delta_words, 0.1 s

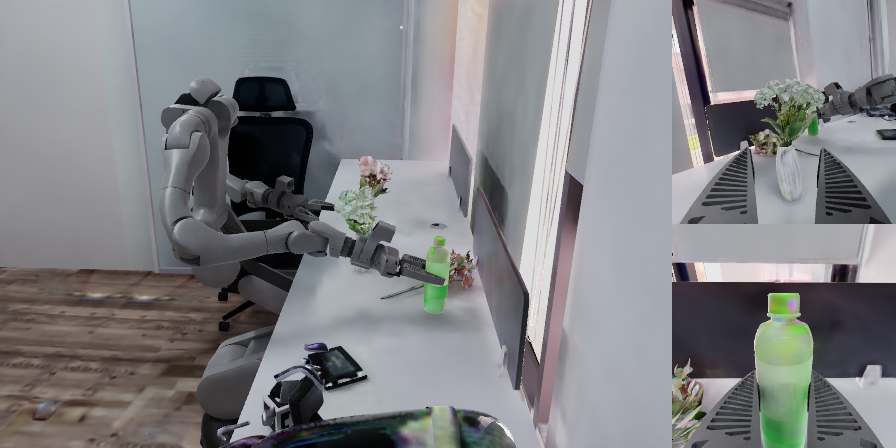R 274 672 1447, 96 27 -11, -11 0 -99, 66. L -35 644 1865, 78 2 -63, -63 14 -77, 88. Camera 809, 0 34 94, 100 0 0

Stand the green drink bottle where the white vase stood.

R right 10 down 19 away 2 tipright 1 close 8 L right 0 open 2
